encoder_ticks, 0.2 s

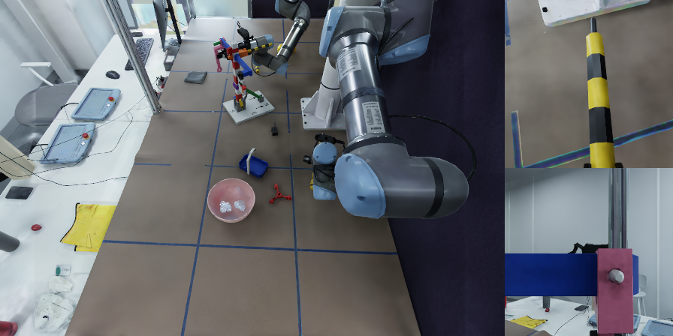R joints 28 -62 80 8 51 23, 596 -132 281, 87 49 1, 49 -87 1, 18. L joints -2 -57 -112 -177 -99 14, 103 434 94, -13 -49 -86, -96 27 0, 22. Camera 360 1117 1016, 3 -58 -82, -100 -4 -2
2367,1346,2962,2137,2631,2305,18,2020,1402,774,38,921,2212,22

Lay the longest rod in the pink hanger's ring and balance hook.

2367,1346,2962,2137,2631,2305,18,2008,1393,778,34,910,2202,0
